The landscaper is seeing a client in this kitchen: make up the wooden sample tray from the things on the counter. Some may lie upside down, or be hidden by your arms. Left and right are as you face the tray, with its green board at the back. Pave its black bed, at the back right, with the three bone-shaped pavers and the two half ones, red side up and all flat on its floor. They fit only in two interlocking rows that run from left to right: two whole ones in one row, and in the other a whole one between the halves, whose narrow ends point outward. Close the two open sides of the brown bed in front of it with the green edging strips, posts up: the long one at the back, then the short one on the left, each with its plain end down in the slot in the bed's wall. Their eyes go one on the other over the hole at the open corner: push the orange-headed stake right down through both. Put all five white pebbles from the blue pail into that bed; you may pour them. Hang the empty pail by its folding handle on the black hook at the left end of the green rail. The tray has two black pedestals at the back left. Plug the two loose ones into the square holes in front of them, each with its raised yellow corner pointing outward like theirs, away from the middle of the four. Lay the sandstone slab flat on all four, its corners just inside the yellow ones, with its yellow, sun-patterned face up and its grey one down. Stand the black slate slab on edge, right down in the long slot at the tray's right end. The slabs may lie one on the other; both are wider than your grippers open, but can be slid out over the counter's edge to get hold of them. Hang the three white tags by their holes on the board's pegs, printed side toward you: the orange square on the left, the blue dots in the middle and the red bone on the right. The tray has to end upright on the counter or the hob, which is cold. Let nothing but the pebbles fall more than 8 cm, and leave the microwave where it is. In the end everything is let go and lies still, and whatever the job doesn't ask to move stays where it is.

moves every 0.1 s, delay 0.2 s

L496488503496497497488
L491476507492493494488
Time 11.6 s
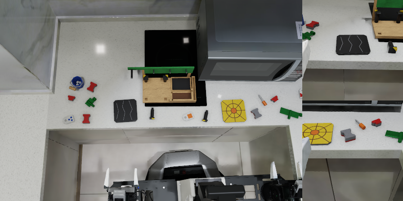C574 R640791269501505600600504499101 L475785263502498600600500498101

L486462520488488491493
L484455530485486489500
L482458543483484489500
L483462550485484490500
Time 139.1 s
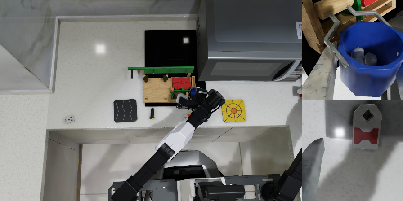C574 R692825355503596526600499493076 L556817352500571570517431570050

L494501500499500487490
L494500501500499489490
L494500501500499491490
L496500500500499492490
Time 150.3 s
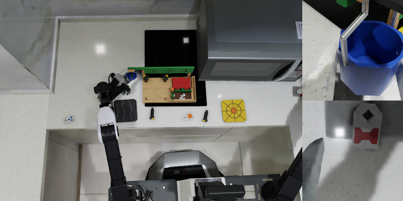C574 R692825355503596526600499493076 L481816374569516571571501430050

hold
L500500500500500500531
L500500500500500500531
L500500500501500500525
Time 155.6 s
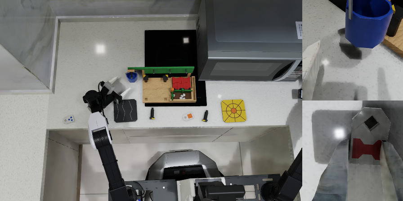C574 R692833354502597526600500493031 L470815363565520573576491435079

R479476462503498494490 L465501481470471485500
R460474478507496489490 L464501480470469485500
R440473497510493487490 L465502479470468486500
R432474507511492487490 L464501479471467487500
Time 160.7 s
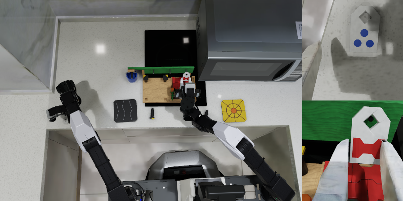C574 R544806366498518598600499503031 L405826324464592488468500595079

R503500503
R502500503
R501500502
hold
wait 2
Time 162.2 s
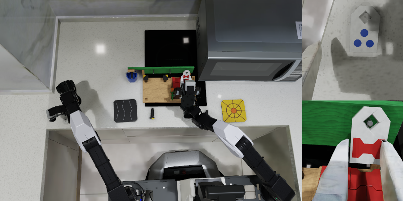C574 R544807369498518598600499502031 L405826324464592488468500595079

hold
R500501502
R500503505
R500503505
R501503506
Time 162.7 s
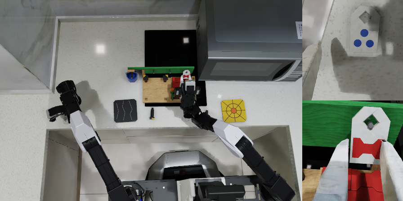C574 R544807370498518598600499502031 L405826324464592488468500595079

R501504506
R501503505
R501502503
R501501502
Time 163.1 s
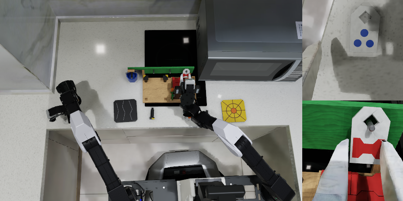C574 R544808372498518598600499502031 L405826324464592488468500595079

hold
hold
hold
hold
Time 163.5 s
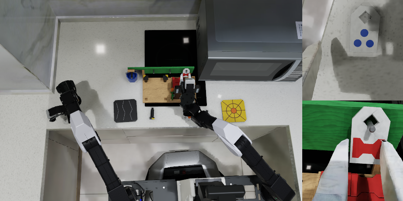C574 R544808372498518598600499502031 L405826324464592488468500595079

R501500500500500500514
R501500500500500500510
R500500500500500500508
hold
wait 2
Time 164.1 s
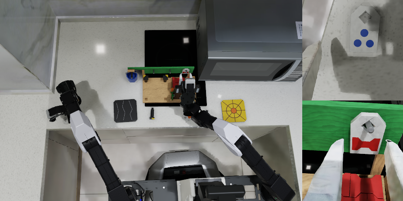C574 R544808372498518598600499502040 L405826324464592488468500595079

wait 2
R499498491
R500497483
R500494479
R496487477502499503500
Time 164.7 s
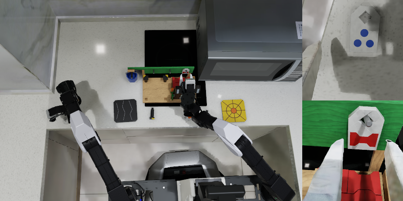C574 R546811370499520598600496501040 L405826324464592488468500595079

R495487485503499503500
R497490494502500502500
R499494499
R500496499
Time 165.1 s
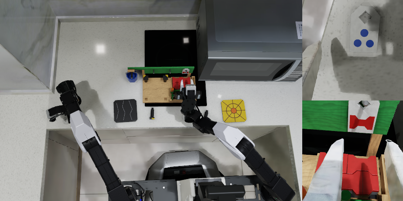C574 R545808364498519598600497502040 L405826324464592488468500595079

R500497500
R500497500
hold
hold
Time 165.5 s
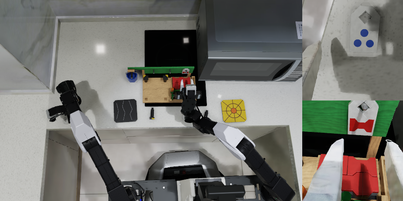C574 R545808364499519598600498502040 L405826324464592488468500595079

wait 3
L498509498500501499478
L497517497500501499478
L497519495499500499489
L499516496
L499513498
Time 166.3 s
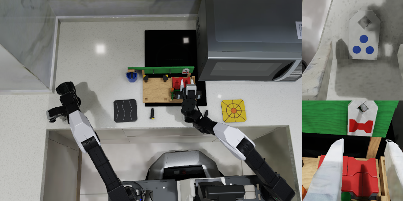C574 R545808364499519598600498502040 L404830324463592488468500595058

L499513498
L499509499
L500504499
L501502500
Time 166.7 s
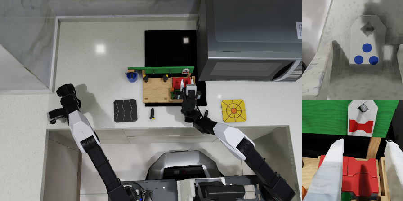C574 R545808364499518598600498502040 L403834323463592489468499595058

L501502500
L501502500
L501502499
L501502500
hold
L501501500500500500460
L500500500500500500460
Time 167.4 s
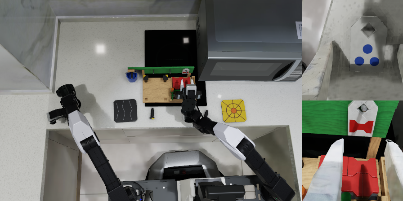C574 R545807364498518598600498502040 L403834323464592488468499595058

L500500500500500500460
L500499500500500500470
L500500500500500500470
L500500500500500500470
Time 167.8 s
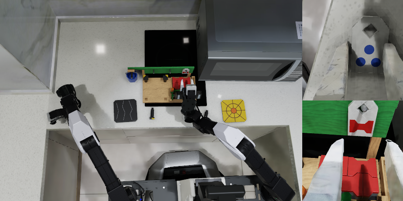C574 R545807364498518598600498502040 L403834323464592488468500595031

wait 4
R509499493499499499500 L503487501501502501490
R519497487497498498500 L506474502501503501490
R534493478494498496500 L524471508504513505490
R543486472493498496500 L541473514508522509490
R550480470493498497500 L560479515508528511490
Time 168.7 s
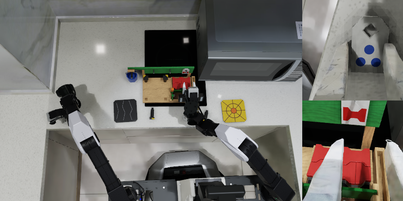C574 R550810358496524597600494505040 L405829324461592493475497597031

R553477469493498498500 L565484514508530512490
R554477468492498499500 L567487513508530512490
R554479468492498499500 L566487512509530512490
R555480467492498499500 L565486513510529512490
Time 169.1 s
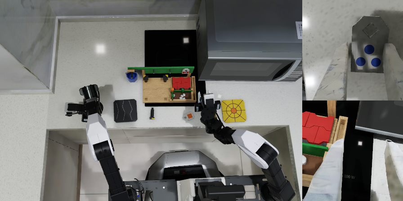C574 R569806347493535593599490511040 L428822332449583522517485597031

R556484465491498499500 L565486513510528513490
R556485465491498500500 L565486514510527513490
R556485465491499500500 L566487514511526513490
R556485465491499501500 L565487515512525513490
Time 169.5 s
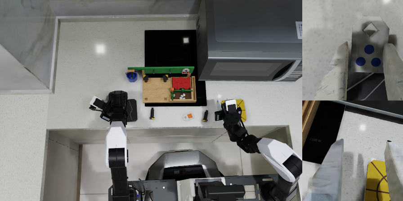C574 R588802335488547588598492517040 L453817340450569553557480580031

R556485465491499502500 L566487514512525512490
R556485466492500502500 L565487514513524512490
R555486466492500503500 L565488514514523512490
R545488472494501503500 L565490514514521511490
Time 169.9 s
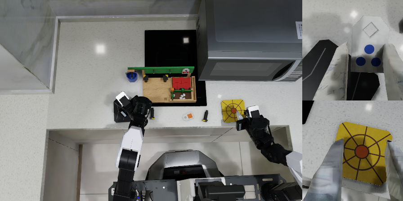C574 R608798323484558580597496523040 L478810347462548579584482551031

R537490478496502502500 L565492513513520510490
R521495487 L565491513514519509490
R511499494 L564489514515518509490
R503502496 L561490515515516507490
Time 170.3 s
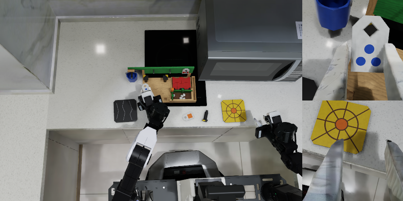C574 R622794316482562577597500523040 L503805354482526595597491521031

R502504496 L558491515515514505490
R502505496 L538498516509509503490
R502505496 L519505517504504501490
R501503498 L505505516
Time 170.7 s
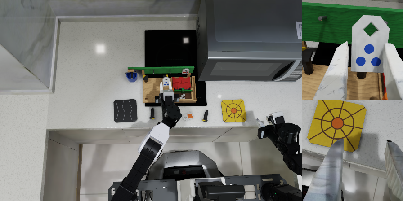C574 R622794315482562576597500523040 L522802360497509600600499503031

R501502499 L499505514
L498503508
L499501503
hold
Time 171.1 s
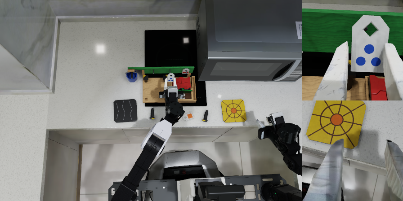C574 R622795315482563576597500523040 L526803365500506600600499500031

hold
L500501503
L499503505
L498504504
L498503502
